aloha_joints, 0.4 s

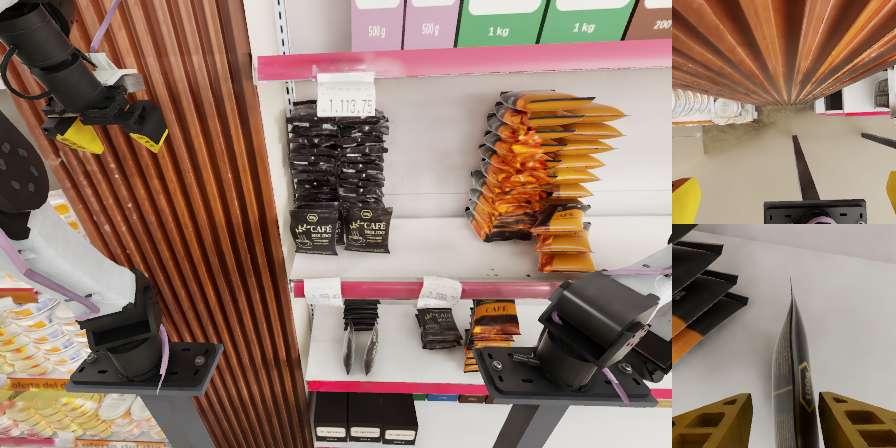R joints -66 173 79 13 -52 -78, 261 -578 111, 75 24 -62, 29 -96 -1, 34. L joints 22 63 90 -92 10 20, 187 355 686, 45 0 -90, 0 -100 0, 94. Camera -271 -15 801, 86 6 -50, 5 -100 -4
[0.384, 1.094, 1.562, -1.605, 0.169, 0.344, 1.00, -1.147, 3.020, 1.378, 0.221, -0.902, -1.363, 0.36]

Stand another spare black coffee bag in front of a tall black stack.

[0.384, 1.094, 1.562, -1.605, 0.169, 0.344, 1.00, -1.149, 3.021, 1.379, 0.234, -0.909, -1.364, 0.37]
